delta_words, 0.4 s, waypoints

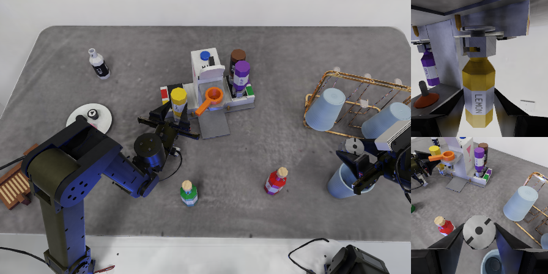R 290 503 228, -45 62 65, 82 0 57, 39. L -84 616 417, 30 3 95, -95 -5 30, 40. Camera 726, -1 89 46, 100 1 0

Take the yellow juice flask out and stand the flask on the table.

R right 0 tipaway 0 close 39 L left 7 up 24 away 5 tipaway 13 ccw 4 tipleft 35 close 40
